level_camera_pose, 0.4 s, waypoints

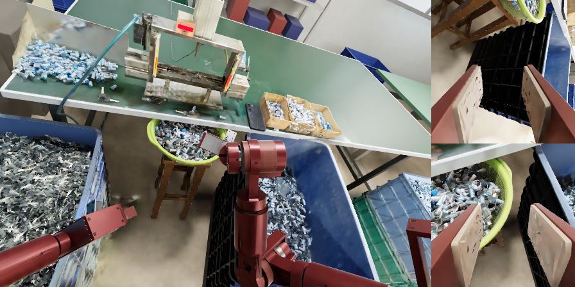R 183 485 410, 21 71 68, 96 0 -29, 30. L -54 522 174, 55 59 60, 61 -77 19, 28. Base. Head -34 56. Camera 583, 24 74 63, 95 -31 0
R546621353521571568596500471030 L487630294555559560561423519028 B500500500 E500500

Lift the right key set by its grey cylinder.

R546621353521571568596500470030 L486631294555558560561423519027 B518491510
